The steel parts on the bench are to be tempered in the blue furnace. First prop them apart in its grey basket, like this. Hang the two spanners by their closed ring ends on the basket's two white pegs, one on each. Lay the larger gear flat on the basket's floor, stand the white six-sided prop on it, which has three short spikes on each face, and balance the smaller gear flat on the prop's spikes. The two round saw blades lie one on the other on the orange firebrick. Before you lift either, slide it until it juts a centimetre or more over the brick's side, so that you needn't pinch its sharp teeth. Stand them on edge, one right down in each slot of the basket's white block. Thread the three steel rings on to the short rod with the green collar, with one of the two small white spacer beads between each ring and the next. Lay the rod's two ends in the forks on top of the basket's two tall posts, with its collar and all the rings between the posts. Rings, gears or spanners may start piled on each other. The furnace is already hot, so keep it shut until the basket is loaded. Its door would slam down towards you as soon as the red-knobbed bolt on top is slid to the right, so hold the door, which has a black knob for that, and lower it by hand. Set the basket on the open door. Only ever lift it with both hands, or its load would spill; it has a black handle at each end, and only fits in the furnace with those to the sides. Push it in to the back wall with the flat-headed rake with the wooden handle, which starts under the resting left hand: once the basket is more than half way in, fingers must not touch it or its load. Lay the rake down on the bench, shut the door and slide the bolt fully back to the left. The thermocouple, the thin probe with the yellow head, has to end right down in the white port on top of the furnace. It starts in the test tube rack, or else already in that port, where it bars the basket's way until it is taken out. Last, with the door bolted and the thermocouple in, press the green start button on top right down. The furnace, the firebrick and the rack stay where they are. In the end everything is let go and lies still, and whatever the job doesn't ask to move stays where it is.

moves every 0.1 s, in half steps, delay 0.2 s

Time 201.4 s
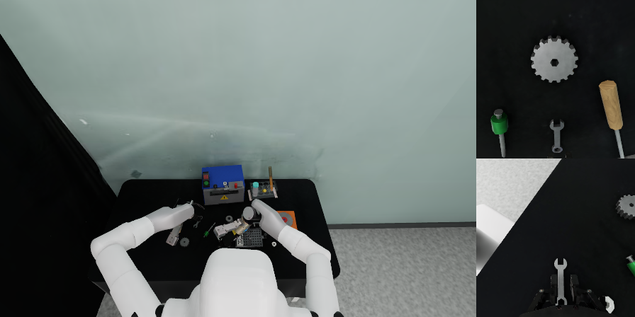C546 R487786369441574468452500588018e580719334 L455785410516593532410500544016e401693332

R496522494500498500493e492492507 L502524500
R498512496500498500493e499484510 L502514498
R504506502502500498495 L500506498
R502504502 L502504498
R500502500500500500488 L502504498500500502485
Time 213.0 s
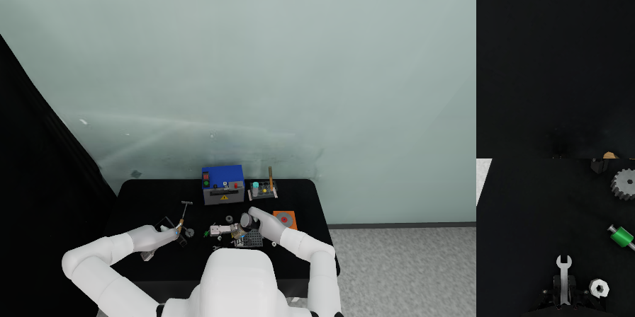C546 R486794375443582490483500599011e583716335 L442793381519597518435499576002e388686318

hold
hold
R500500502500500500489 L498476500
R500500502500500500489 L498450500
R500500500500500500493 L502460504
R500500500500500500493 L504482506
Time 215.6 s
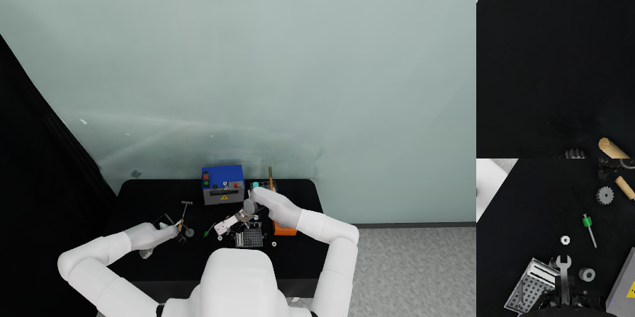C546 R503753380466594508443472577008e596685338 L442787381519597517436499577000e387684316

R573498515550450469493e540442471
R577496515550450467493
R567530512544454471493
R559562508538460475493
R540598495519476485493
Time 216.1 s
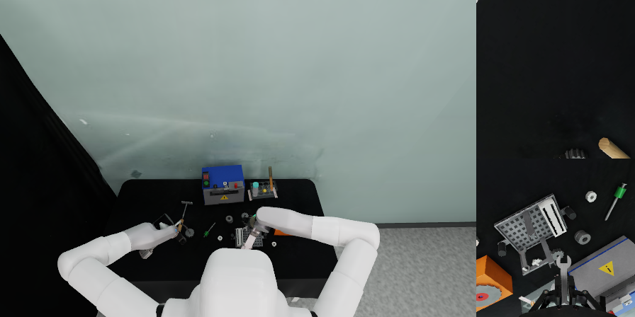C546 R522753386482589541409469527008e605674332 L442787381519597517436499577000e387684316

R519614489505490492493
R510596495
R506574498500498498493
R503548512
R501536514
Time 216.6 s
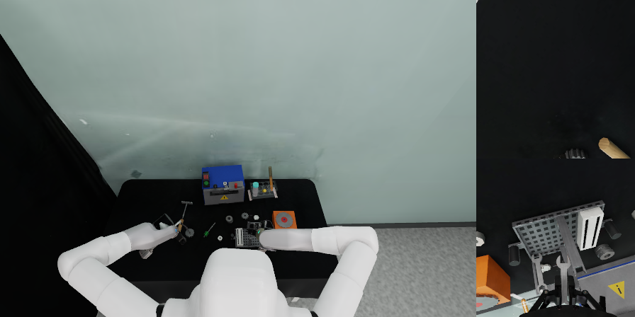C546 R529774387483584552403476508008e607680332 L442787381519597517436499577000e387684316

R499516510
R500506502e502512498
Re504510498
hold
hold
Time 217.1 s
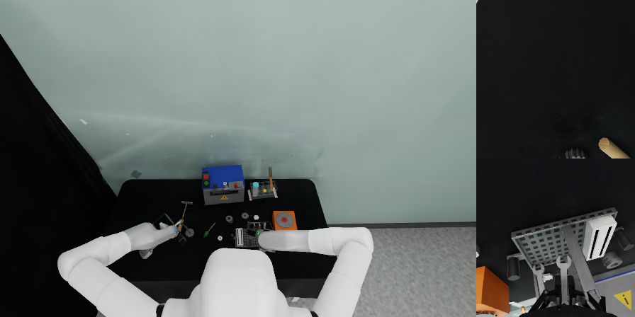C546 R529780389483584552403476507008e605684333 L442787381519597517436499577000e387684316

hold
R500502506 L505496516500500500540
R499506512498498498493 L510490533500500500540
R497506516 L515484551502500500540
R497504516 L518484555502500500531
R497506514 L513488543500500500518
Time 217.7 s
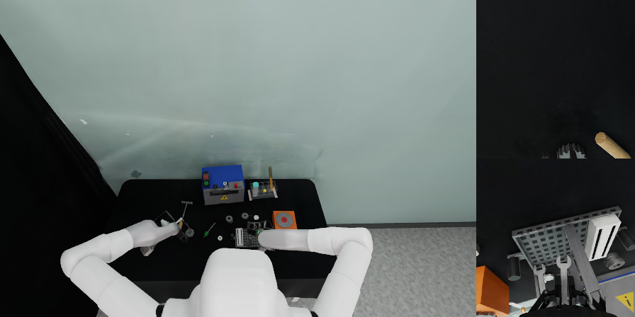C546 R529781390484584551403477507008e605685333 L443786384519597516436500577028e388684318

R497508512 L510490531500502500509
R496506506 L503496518
R496502502 L501498508
R496500498500500502514
R496500498500500502509
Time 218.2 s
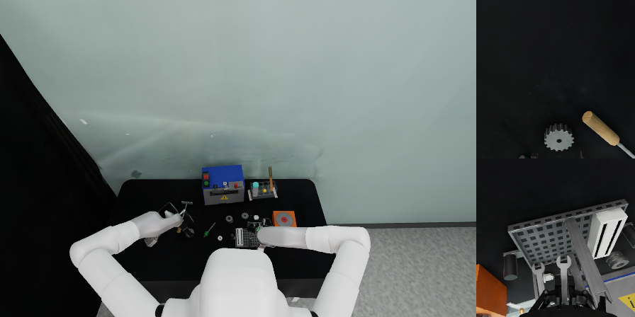C546 R529782394484584551403477507008e603685334 L446783393520597516436500577058e392684324

R498500498500500502506
hold
hold
hold
R503478488
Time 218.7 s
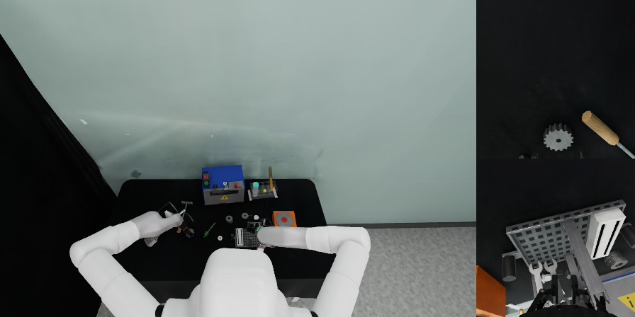C546 R529782394483584551403476507017e604685334 L446783393520597516436500577058e392684324

R508458475
R508426473498506500500
R504406474494510502500
R503410490482528507523
R508428501469548512523
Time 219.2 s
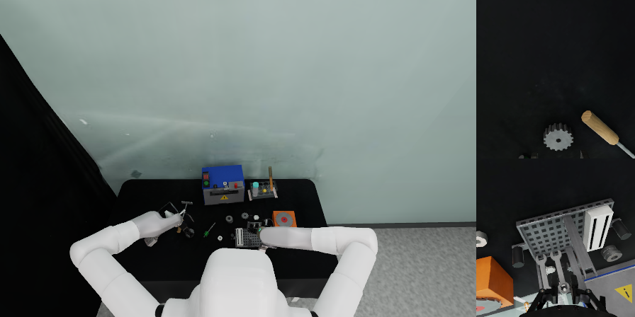C546 R530772388485586549403476511017e607681332 L446783393520597517436500577058e392684324

R507456518463560514515
R510480523459564515500
R512496527457564517500
R512500531459564519500
R511500549464564528500
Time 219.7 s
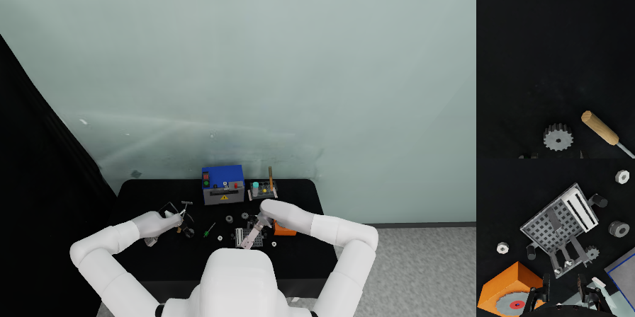C546 R533761388492596527420478555039e605678333 L446783393520597517436500577058e392684324

R510500563470564536500e488518507
R515502573473566540500e492522505
R517502577473564542500
R517532575477558540500
R515562573478552536500
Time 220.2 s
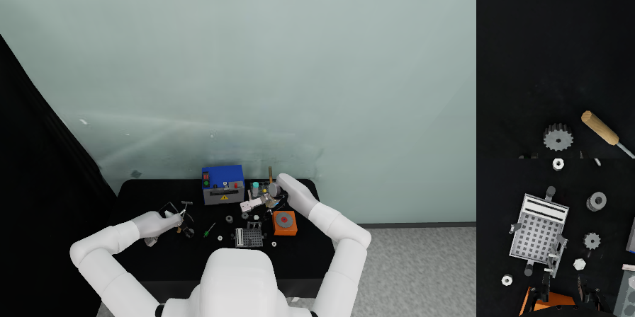C546 R535760402469595504475488596039e600684336 L446783393520597517436500577058e392684324

R507594550483532521500
R504608536493518511500
R497588520496508504500
R501564512496506502500
R500530506
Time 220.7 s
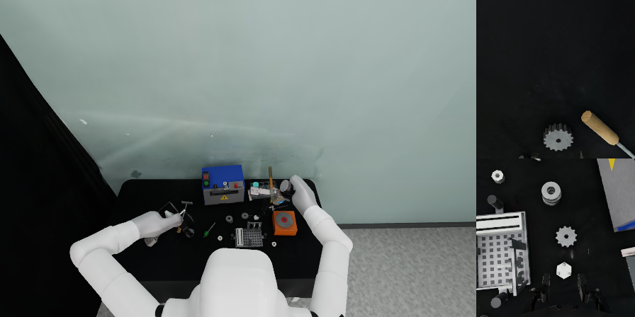C546 R537778416451587505508499600039e591698339 L446783393520597517436500577058e392684324

R500510500
hold
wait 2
L502526504
L506552506
L504556500
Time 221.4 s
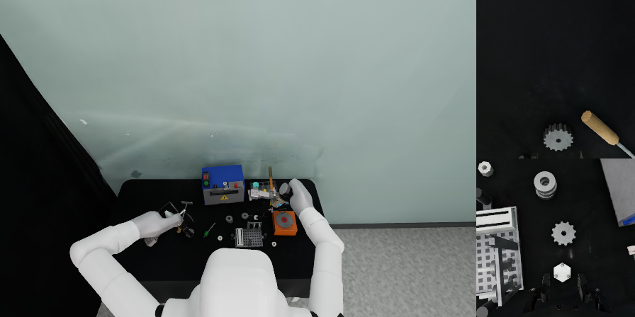C546 R537784417450587505510500600039e586702340 L446783393520596517436500577058e393684325

L504544498
L502524498
L500510496
L500502498500498500460
L500500498500498500460
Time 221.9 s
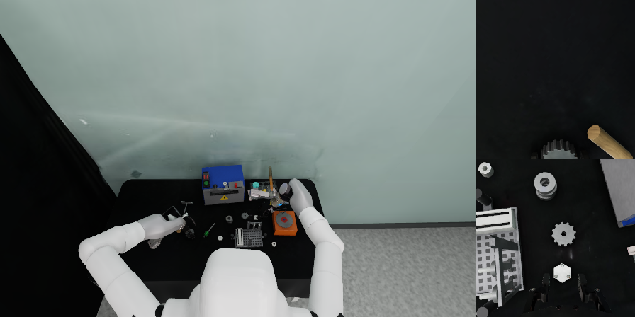C546 R537784417450586505510500600039e586702340 L447792394520597517437499577058e396688328

L500500496498500500460
L500502496498500500460
L500502500500498500460
hold
L500476498
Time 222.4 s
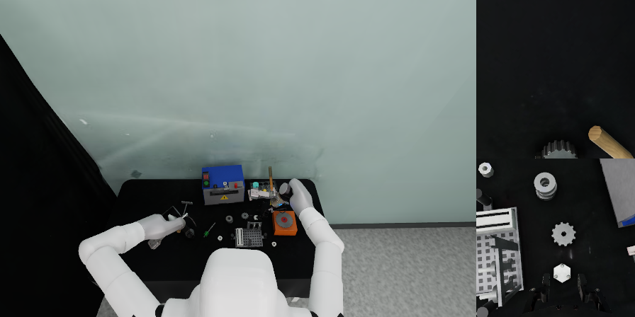C546 R537784417450586505510500600039e586702340 L447793394519597517436499577047e395687327

L500450498
L502422506
L505408508
L516404507
L526406506
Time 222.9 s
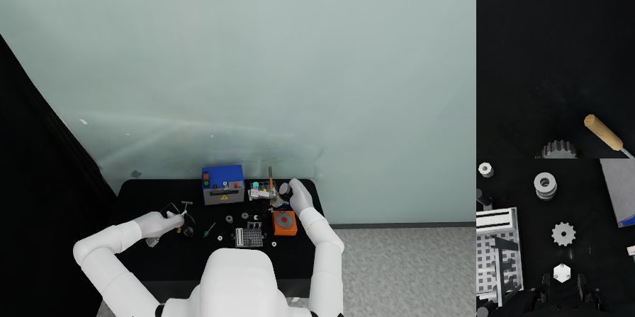C546 R537784417450586505510500600039e586702340 L446783393518597516436500577047e394684326

L556426502504504498490
L576448499504506498490
L594470494502508498490
L596482494502506500490e541484543
L598490492500506500490e549482545
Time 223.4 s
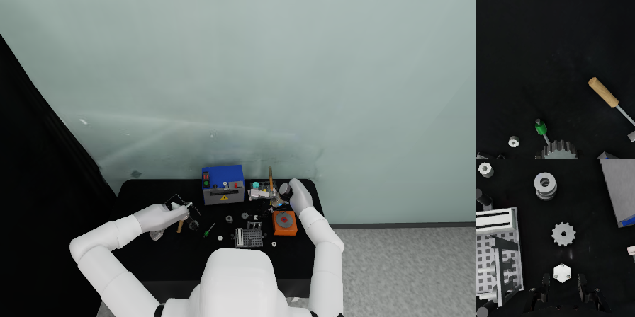C546 R537784417450586505510500600039e586702340 L457766392519597516437499578047e395679326

L592490494500508500490
L592492494
L594494494502504500490
L598496490502506500490e565480542
L596496490500506500490e571472539
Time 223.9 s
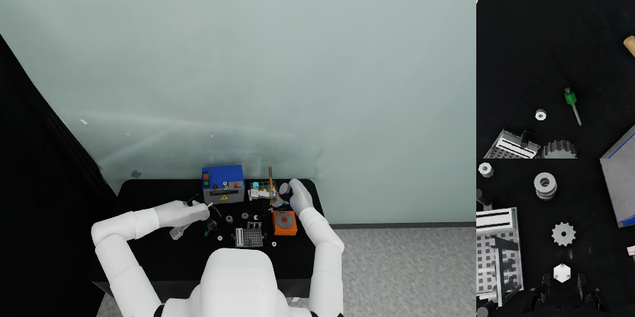C546 R537784417450586505510500600039e586702340 L480764390520597515440500580047e406677337

L590496496502506502490
L592498496502506500490
L596502492
L596504492502504500490e582486525
L596504492502506500490e586484520
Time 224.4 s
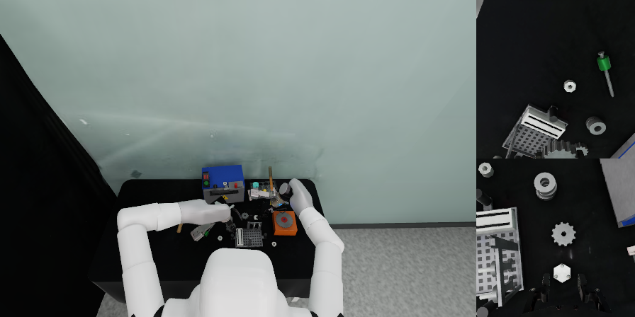C546 R537784417450586505510500600039e586702340 L503765388521597515443500582047e423675346

L590504496502506502490
L586518494502504500490
L584532492500504498490
L556558492
L530576498e542540503
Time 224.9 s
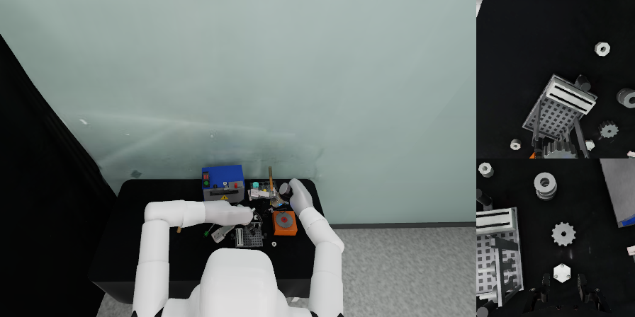C546 R537784417450586505510500600039e586702340 L526768386521597514446499584047e443676350

L508578499e528540500
L506566502
L508550503
L508542501
L506522502
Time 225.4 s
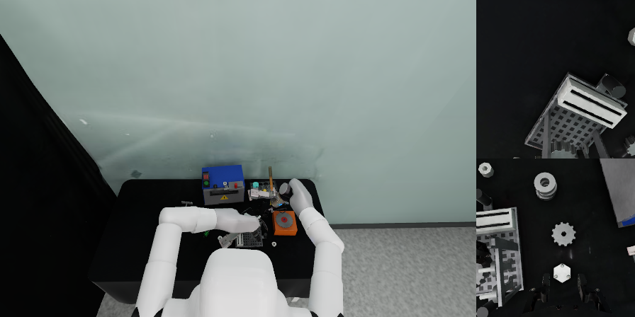C546 R537784417450586505510500600039e586702340 L532784385522597514447500585047e452685351

L502508502
hold
hold
hold
hold
